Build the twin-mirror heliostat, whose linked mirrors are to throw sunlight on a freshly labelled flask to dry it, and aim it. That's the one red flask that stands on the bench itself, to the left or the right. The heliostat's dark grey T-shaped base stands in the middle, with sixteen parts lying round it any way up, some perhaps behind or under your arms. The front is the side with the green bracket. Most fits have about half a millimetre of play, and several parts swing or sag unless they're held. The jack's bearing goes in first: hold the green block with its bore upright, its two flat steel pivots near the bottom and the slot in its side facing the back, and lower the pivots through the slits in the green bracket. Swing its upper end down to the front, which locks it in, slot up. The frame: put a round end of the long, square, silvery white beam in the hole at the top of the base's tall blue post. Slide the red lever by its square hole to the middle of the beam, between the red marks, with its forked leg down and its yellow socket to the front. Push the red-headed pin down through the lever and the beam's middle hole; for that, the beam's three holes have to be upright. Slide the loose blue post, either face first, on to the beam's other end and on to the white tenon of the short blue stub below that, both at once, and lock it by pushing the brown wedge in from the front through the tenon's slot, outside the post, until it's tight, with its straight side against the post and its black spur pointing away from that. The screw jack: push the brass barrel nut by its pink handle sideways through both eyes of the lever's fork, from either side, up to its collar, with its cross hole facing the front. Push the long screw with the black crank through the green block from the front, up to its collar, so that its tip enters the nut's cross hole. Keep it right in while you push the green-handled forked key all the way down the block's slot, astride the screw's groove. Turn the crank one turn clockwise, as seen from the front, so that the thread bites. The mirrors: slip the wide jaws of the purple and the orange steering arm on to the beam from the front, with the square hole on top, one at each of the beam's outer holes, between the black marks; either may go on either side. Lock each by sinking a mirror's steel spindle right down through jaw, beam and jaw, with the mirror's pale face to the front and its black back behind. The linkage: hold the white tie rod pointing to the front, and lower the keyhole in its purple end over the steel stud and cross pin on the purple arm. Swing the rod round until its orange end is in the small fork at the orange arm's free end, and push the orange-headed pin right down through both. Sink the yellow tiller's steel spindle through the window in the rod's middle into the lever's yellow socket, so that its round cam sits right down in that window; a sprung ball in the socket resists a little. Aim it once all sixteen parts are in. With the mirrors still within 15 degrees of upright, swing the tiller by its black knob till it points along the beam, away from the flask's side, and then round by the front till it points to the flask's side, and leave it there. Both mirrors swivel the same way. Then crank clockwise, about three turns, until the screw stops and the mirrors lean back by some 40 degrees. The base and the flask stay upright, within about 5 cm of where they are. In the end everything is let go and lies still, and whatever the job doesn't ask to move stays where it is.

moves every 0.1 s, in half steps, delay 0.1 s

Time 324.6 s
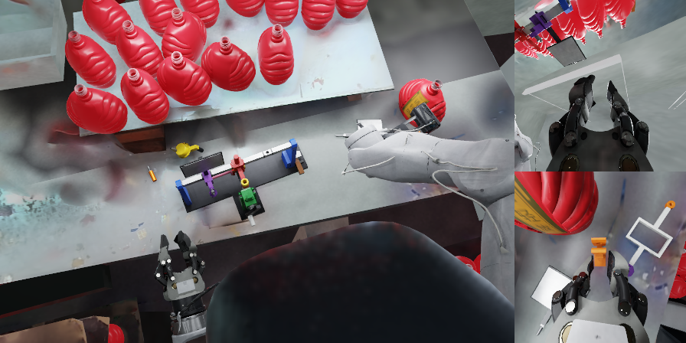C572 R599755356561571536550501413022e592647297 L456699286474486595411466470020e453683153

R499502498498498499482
R499502498498498499482
R499502498500500500482
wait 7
R492478490498496499490
R487456480
R479458470502492501490
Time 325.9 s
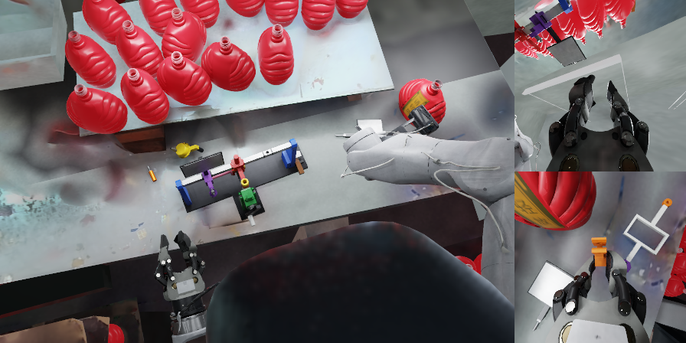C572 R598754353561571535551499414019e593646297 L456699286474486595411466470020e453683153

R469474459504488501490
R469490453500486500490
R469492454500486500490
R465490452502486501490e516498496
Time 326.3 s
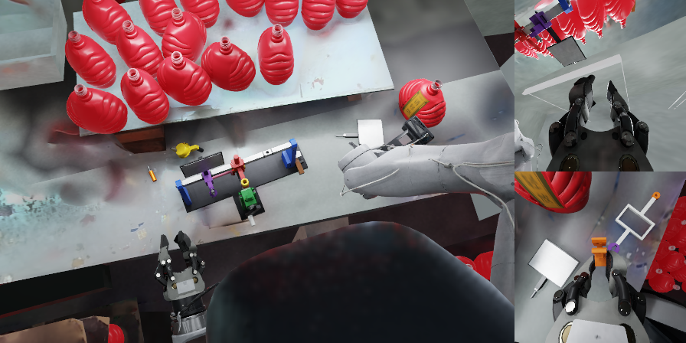C572 R591750344557571540558499419019e597641297 L456699286474486595411466470020e453683153

R467492452502486501490e511500497
R471496459501490502490
R478498467500492500490
R482498475501492498490
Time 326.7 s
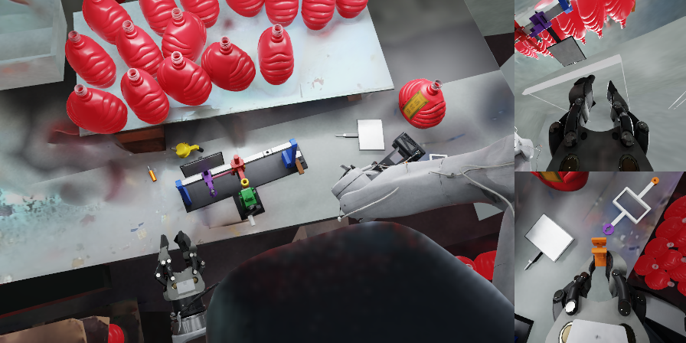C572 R585750334553572545565500424019e598641297 L456699286474486595411466470020e453683153

R484498481502494501490
R487498486502494501490e481488508
R493502494e475488508
R495504503
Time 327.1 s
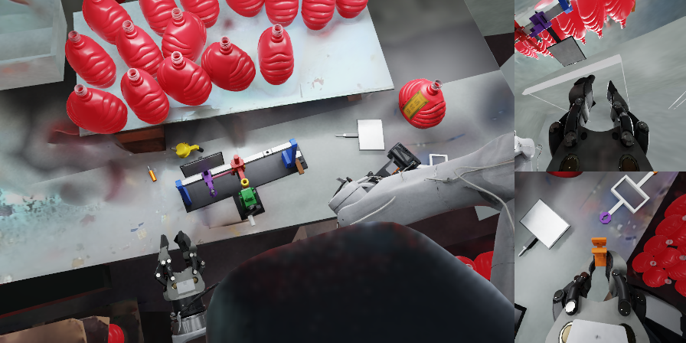C572 R582751329551572547568500426019e596641297 L456699286474486595411466470020e453683153

R496506507
R499508504
R498510501
R497506503502498501490e478494507
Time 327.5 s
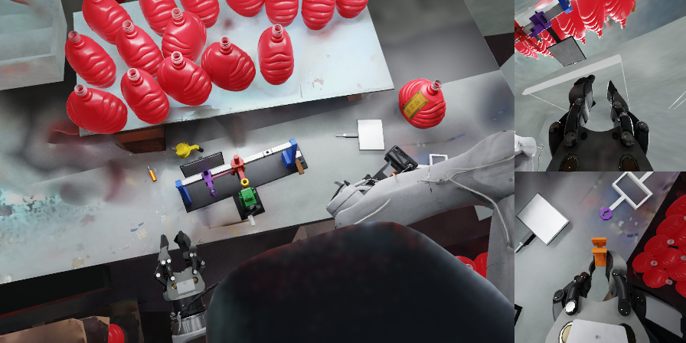C572 R581753328551572547568500427019e593642298 L456699286474486595411466470020e453683153

R498502508e480490507
R501492513
R499492512
R499494510
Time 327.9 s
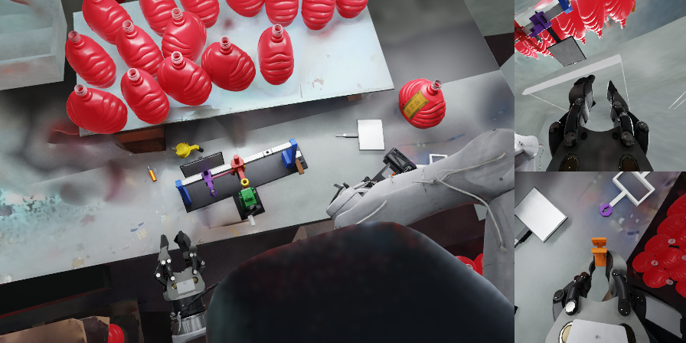C572 R581754327550572547569500428019e591641299 L456699286474486595411466470020e453683153

R499494510
R500494508
R500496506
hold
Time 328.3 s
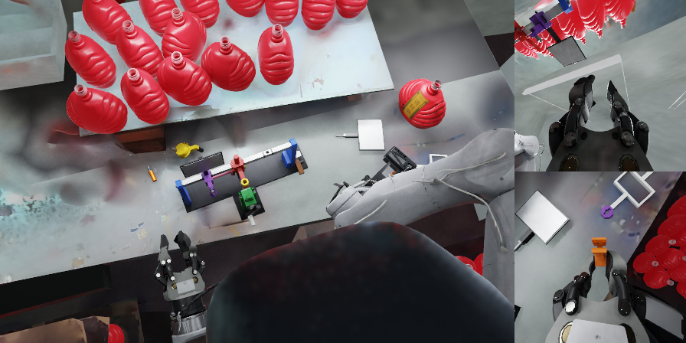C572 R581753328550572548569500428019e591641299 L456699286474486595411466470020e453683153

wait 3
R502506501
R502512501501500498490
R501514498
R499514496
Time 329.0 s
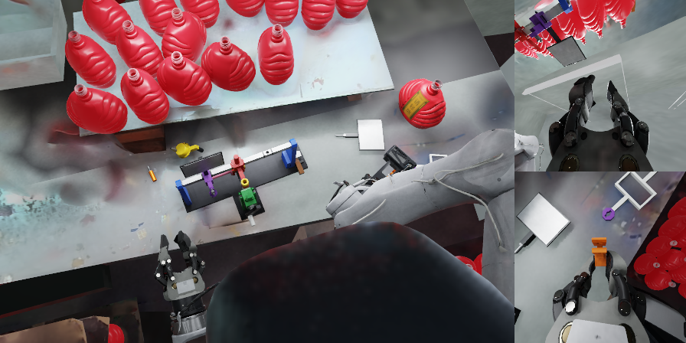C572 R581754329551571549569500427019e590642299 L456699286474486595411466470020e453683153

R499512496e478502505
R497514495e476500504
R500500500500500500490
R500500500
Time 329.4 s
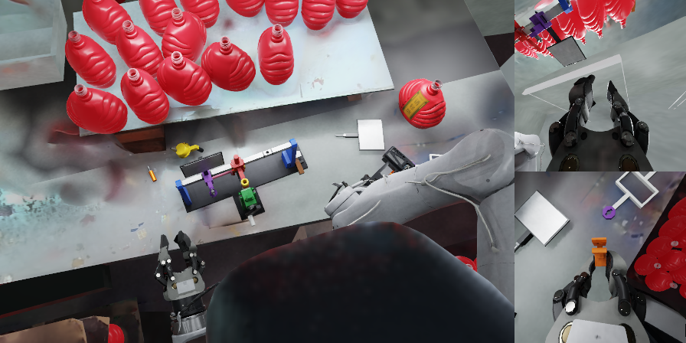C572 R581755330551570549569501427019e587642299 L456699286474486595411466470020e453683153

hold
hold
hold
R503500497501500498515
R502498499501500498515
